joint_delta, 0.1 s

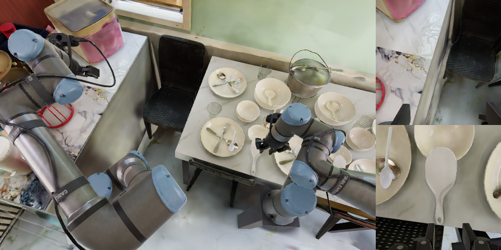R joints -32 -43 -140 -86 91 64, 206 -301 164, 1 0 -100, -12 -99 0, 36. L joints -45 -54 -109 -85 72 39, 378 449 419, 49 1 -87, 2 -100 0, 87. Camera -177 30 1049, 49 2 -87, 5 -100 0

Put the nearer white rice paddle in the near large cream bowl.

R533486466535528539501
